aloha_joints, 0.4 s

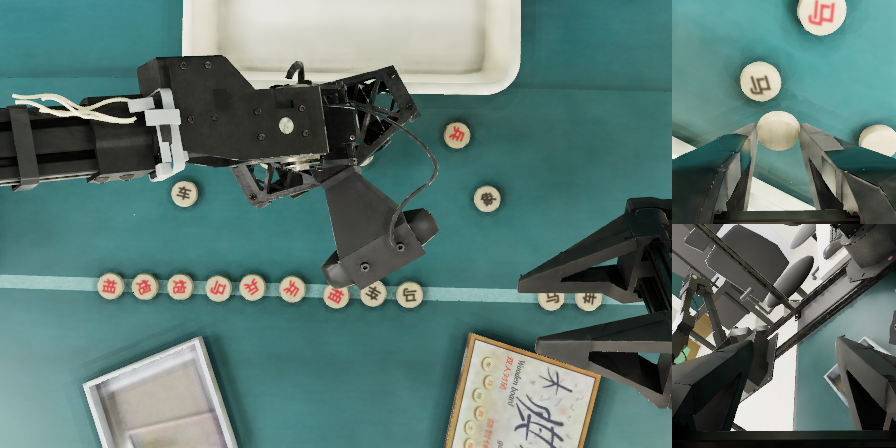R joints 5 -35 67 -1 -32 47, -29 -128 275, -8 100 0, 70 6 -71, 45. L joints 12 26 6 5 50 69, 108 10 36, 9 -11 -99, -50 86 -14, 22. Camera -10 2 863, 5 1 -100, 2 -100 -1
[0.204, 0.458, 0.108, 0.084, 0.881, 1.200, 0.36, 0.089, -0.610, 1.175, -0.026, -0.560, 0.816, 0.74]

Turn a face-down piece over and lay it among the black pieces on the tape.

[0.136, 0.136, 0.557, 0.013, 0.207, 1.092, 0.18, 0.093, -0.593, 1.177, -0.018, -0.576, 0.808, 0.74]
